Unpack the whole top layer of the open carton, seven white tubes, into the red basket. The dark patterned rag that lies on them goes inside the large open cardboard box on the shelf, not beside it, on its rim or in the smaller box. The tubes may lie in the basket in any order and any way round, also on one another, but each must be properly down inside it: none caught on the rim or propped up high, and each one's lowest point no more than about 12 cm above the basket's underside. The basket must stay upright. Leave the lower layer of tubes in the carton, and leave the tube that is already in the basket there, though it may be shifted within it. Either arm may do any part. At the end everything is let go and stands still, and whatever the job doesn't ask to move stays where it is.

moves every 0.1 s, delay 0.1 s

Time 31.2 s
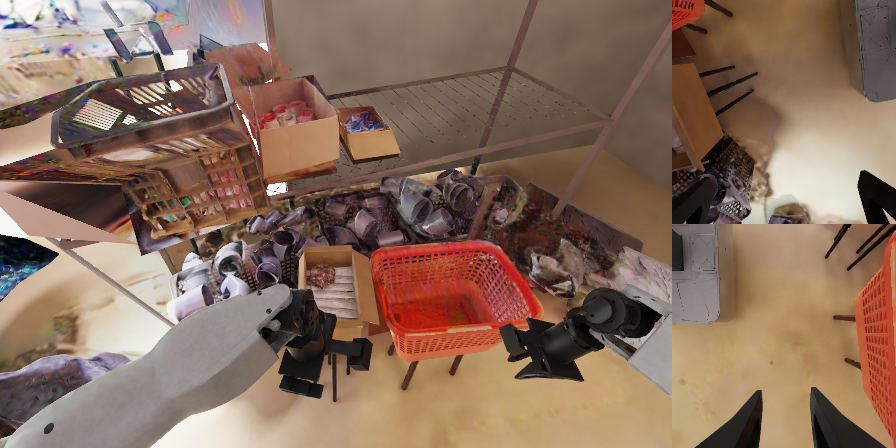C544 R587662318465594500500500600029e663600227 L493654315515599506480509402089e397622252 E500544

B519496504
B519496504
B519496503
B519496503
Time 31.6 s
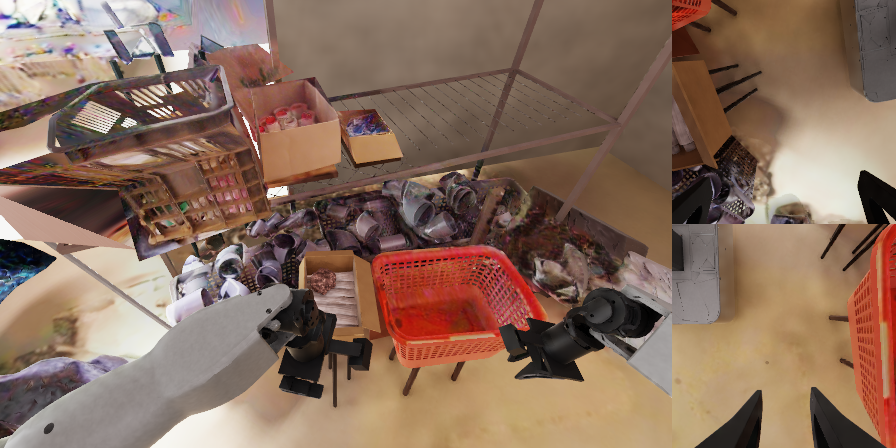C545 R586662315465594500501500600029e661600222 L492654314515599506478509403089e396622252 E500544

B519496503
B519496504
B519496504
B519496504
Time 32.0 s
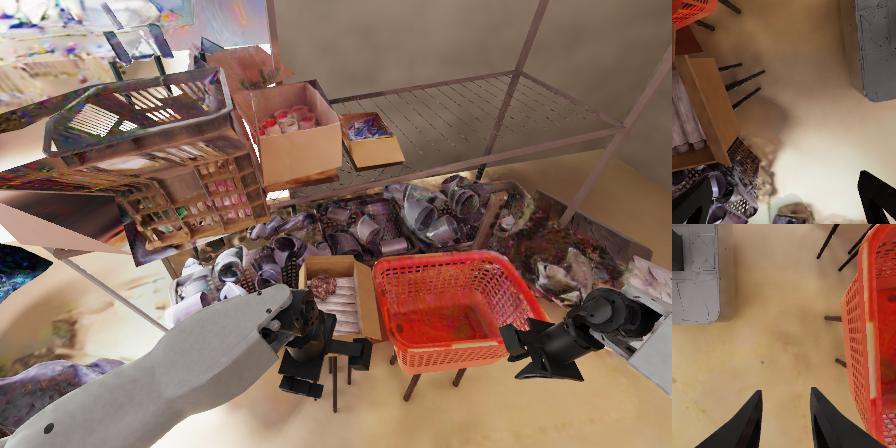C545 R584662314465594500501500600029e659601222 L490654312515599506479509403089e394622251 E500544

B519496503
B519496503
B519496503
B519495503
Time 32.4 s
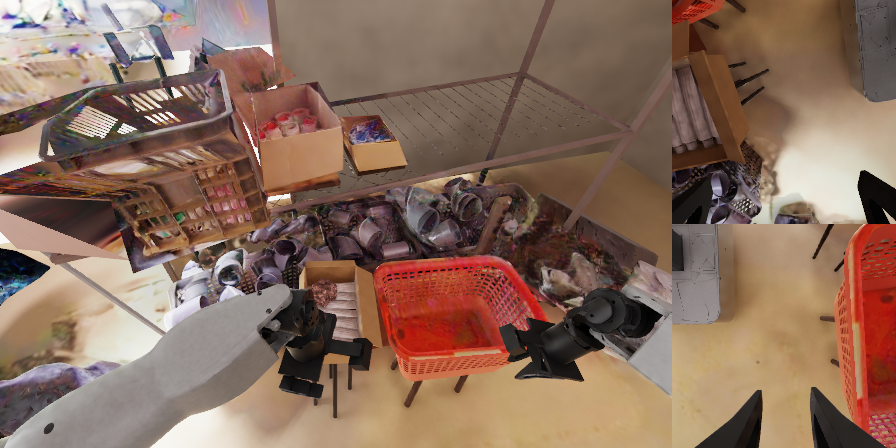C544 R587662314465594500500500600029e662601222 L493654312515599506479509403089e397622250 E500544

B519495504
B519495504
B519496504
B519496503
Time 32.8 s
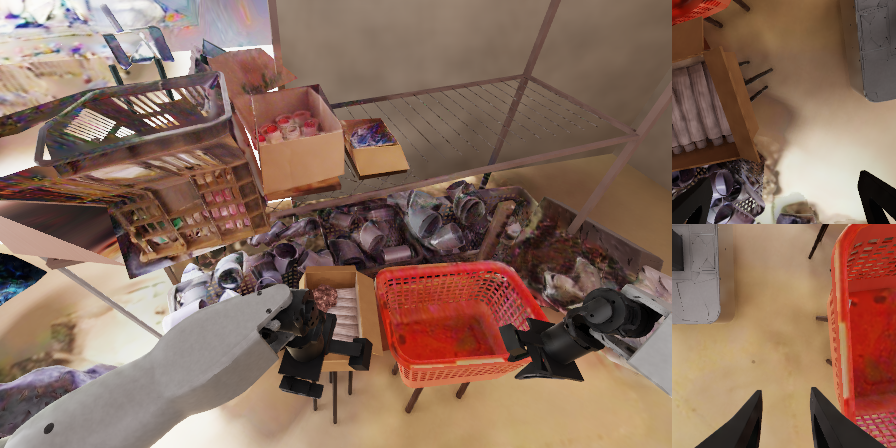C544 R585660318465594500501500600029e660598225 L491652316515599506478509403089e395620254 E500544

B519496503
B519496503
B519496504
B519496504
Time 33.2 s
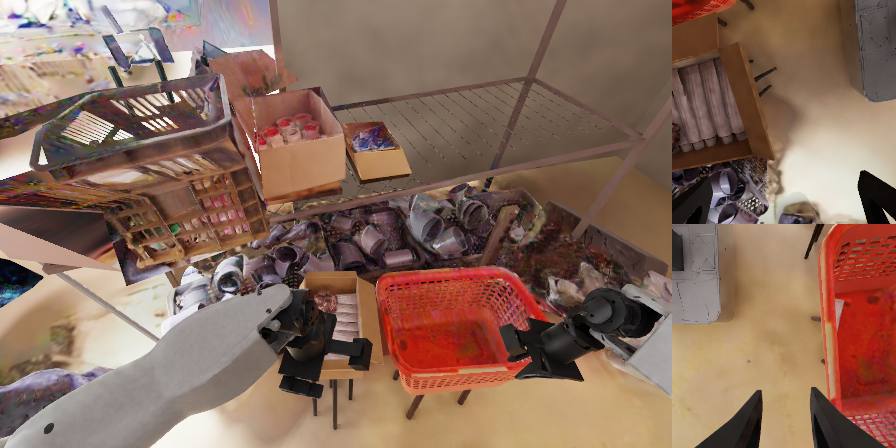C545 R585664317465594500501500600029e660602225 L492656315515599506479509403089e395624253 E500544

B519496503
B519496503
B519496503
B519496504
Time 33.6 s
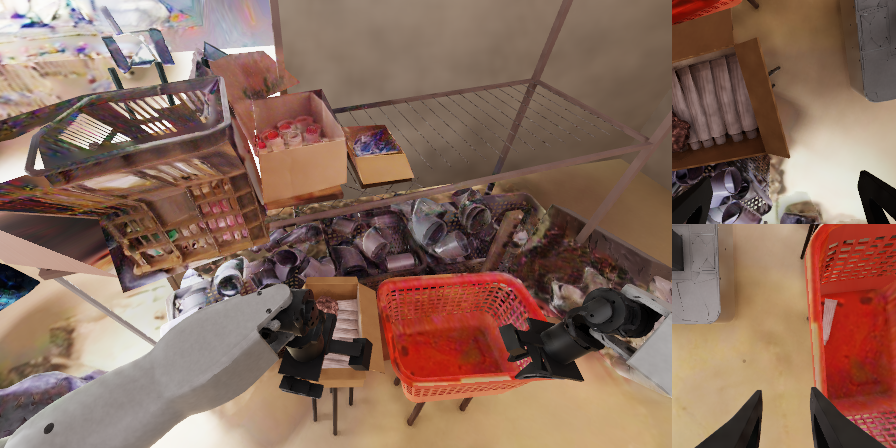C543 R587662316465594501502500600029e661600223 L493654316515599505477509403089e396622255 E500544

B519496504
B519495504
B520495503
B519495503
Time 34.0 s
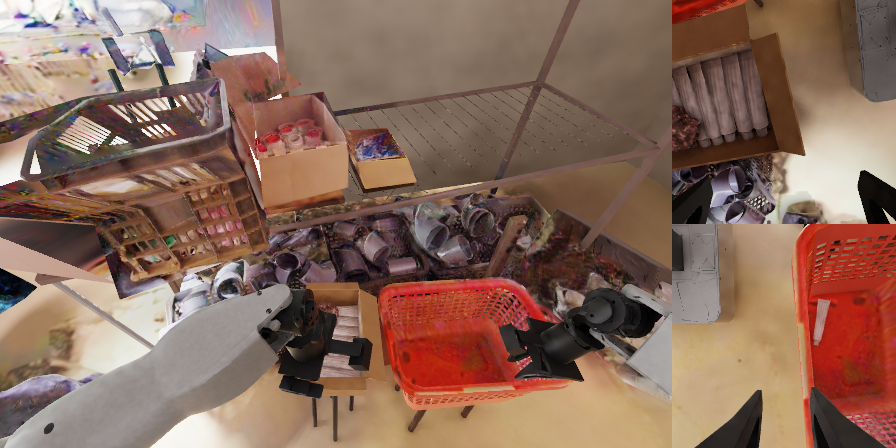C545 R592665317465594500500500600029e668603226 L498657314515599506480509402089e402625252 E500544

B520496503
B519496504
B519496504
B519496504
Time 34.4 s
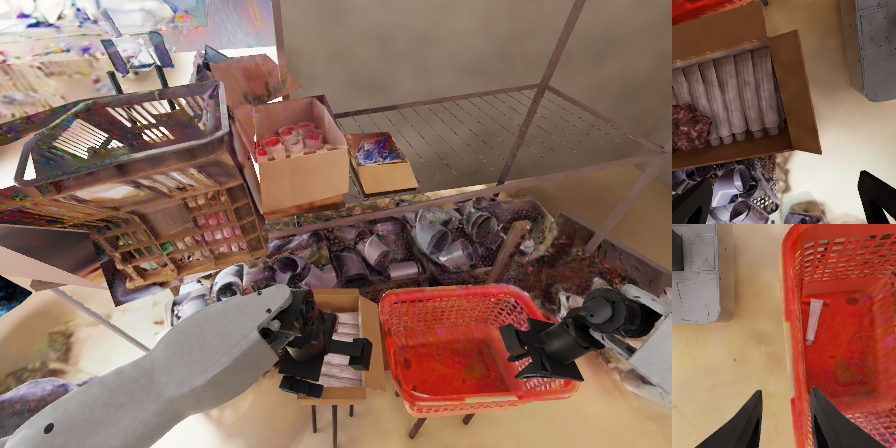C545 R586662317465594500501500600029e660600224 L492654315515599506479509403089e395622253 E500544

B519496503
B519496503
B519496503
B519496504
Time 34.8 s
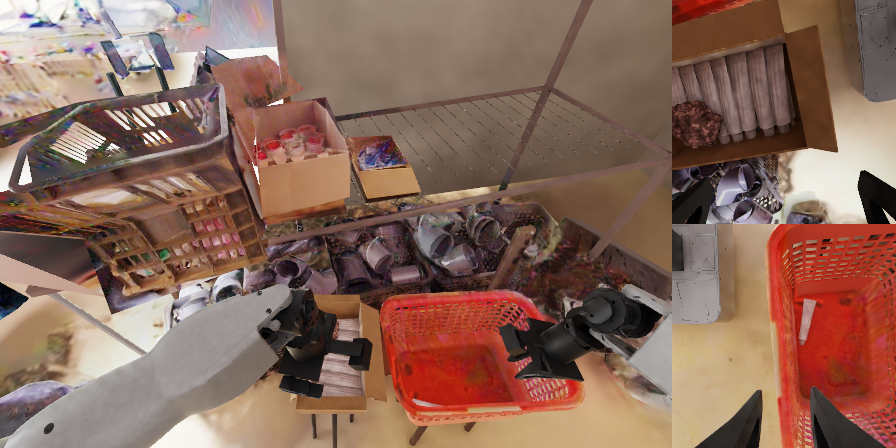C544 R585660318465594500501500600029e660598226 L491652316515599506479509403089e395620255 E500544

B519496504
B519496503
B519496504
B519496504
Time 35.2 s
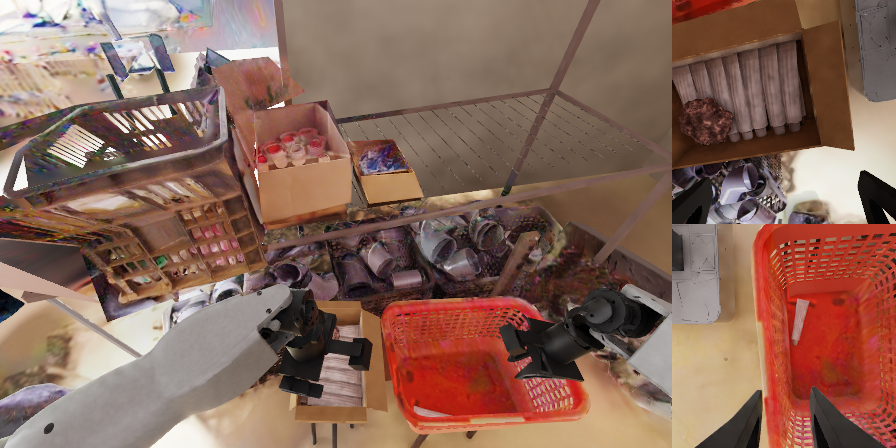C545 R584660311465594500502500600029e658598218 L490652310515599506478509403089e393620249 E500544

B519496503
B519496503
B519496503
B519496504
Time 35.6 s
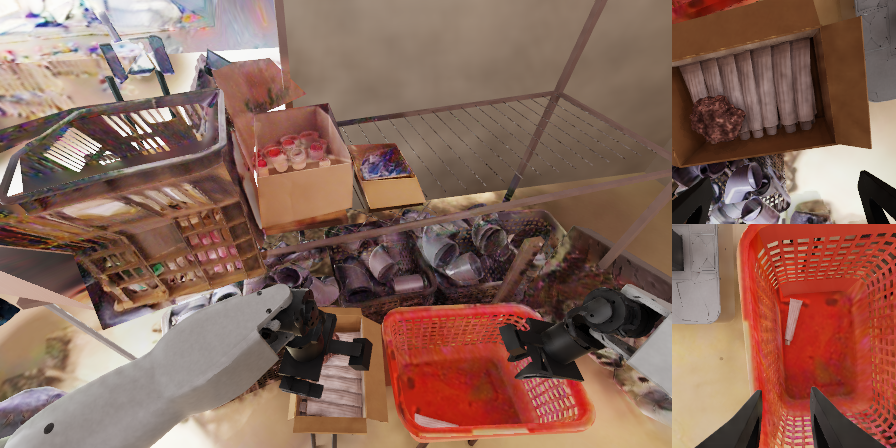C544 R585662317465594500501500600029e660600225 L491654315515599506479509403089e395622253 E500544

B519496504
B519496504
B519496503
B519496503
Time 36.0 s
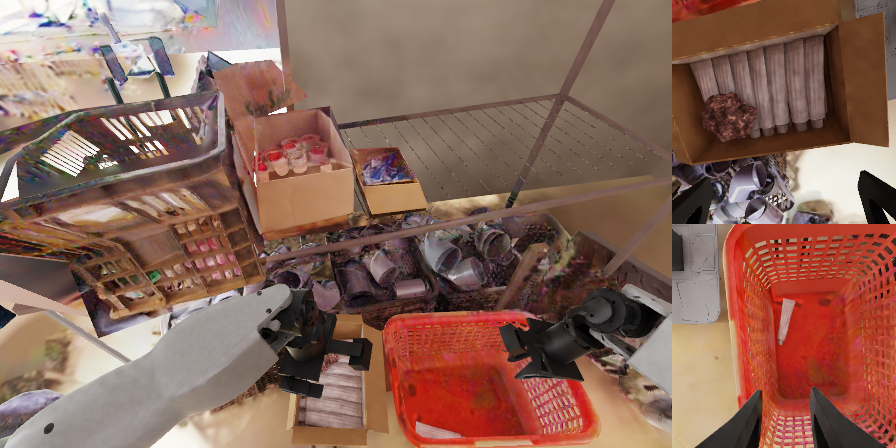C545 R582663314465594500501500600029e657601222 L488655312515599506479509403089e392623250 E500544

B519496503
B519496504
B519496504
B519496504
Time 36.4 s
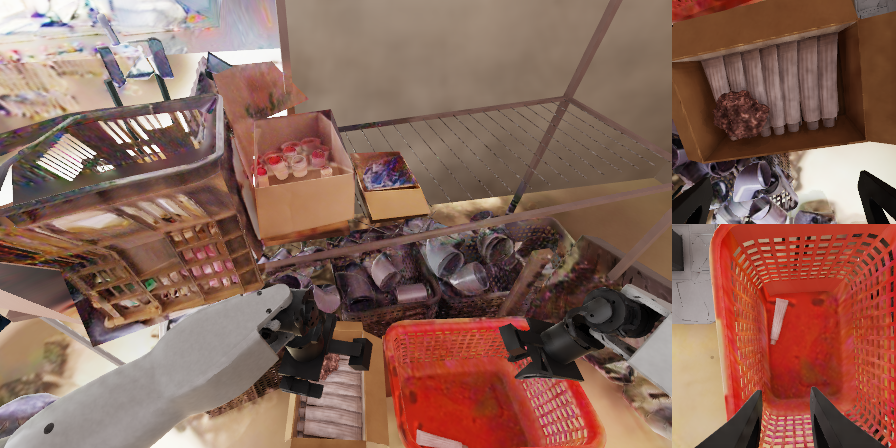C544 R584663315465594500501500600029e659601222 L490655314515599506478509403089e394623252 E500544

B519496503
B519496503
B519496503
B519497504
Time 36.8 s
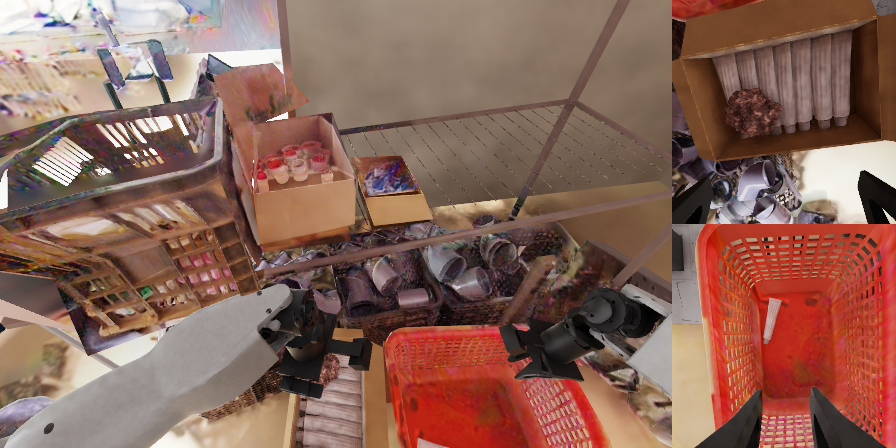C545 R584661312465594501502500600029e657599218 L490653311515599505477509403089e393621250 E500544

B519497504
B519497503
B520497503
B515498502
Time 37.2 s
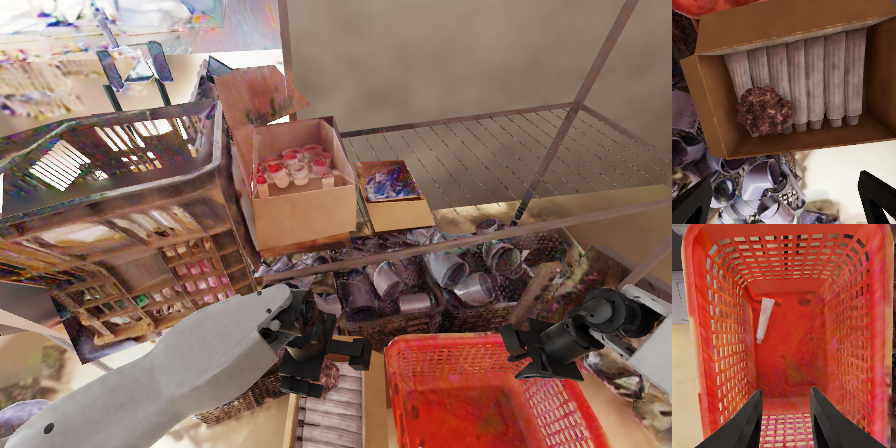C545 R585661316465594500501500600029e660599222 L491653314515599506478509403089e395621252 E500544

B510499502
B505500501
hold
hold
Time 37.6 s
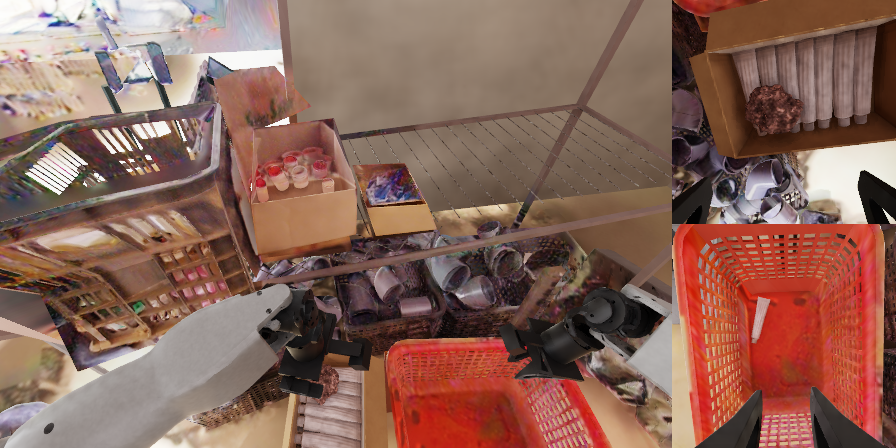C544 R586660318465594500501500600029e660598225 L492652317515599506478509403089e395620256 E500547

hold
E500569
E500569
E500524
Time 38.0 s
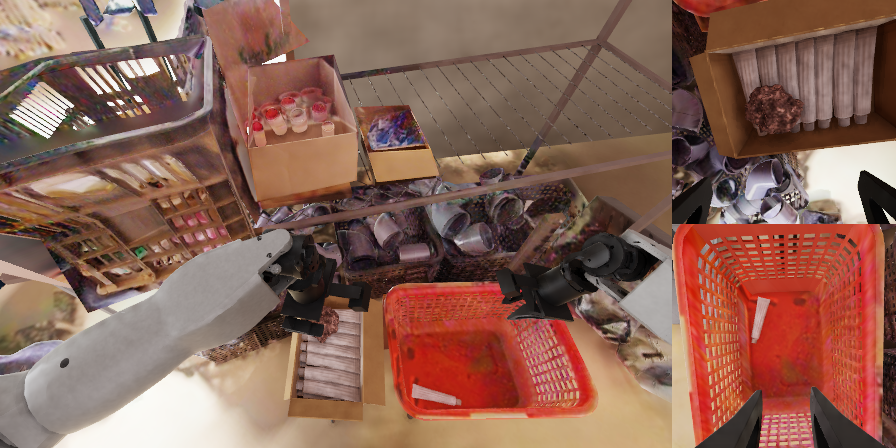C553 R585659314465594500501500600029e660597221 L491651312515599506478509403089e395618250 E500555

hold
hold
L501510502501503502500
L501518504501506504500
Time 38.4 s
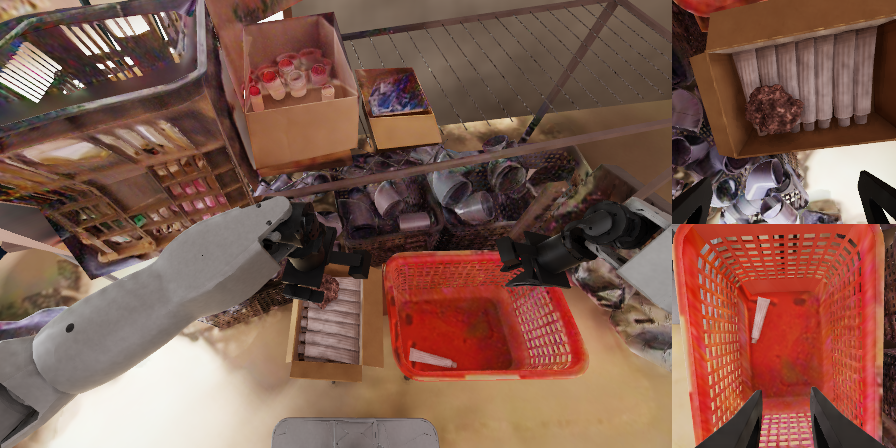C559 R585657314465594500502500600029e659595221 L491650313514599506477509403089e395617252 E500558

L502528506501510506495
L503532510502513507495
L504535513503514507494e507496516
L504537512503514508500e507495518
